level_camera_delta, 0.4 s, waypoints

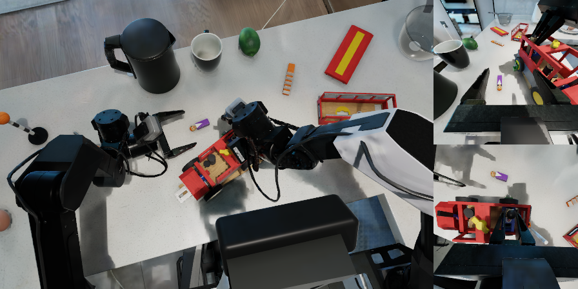R 55 687 207, -33 86 39, 78 1 63, 17. L -74 698 234, 91 18 38, 38 1 -92, 85. Camera 816, 0 96 27, 100 0 0

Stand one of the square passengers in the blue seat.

R502504499499500500483 L500499500500500500499
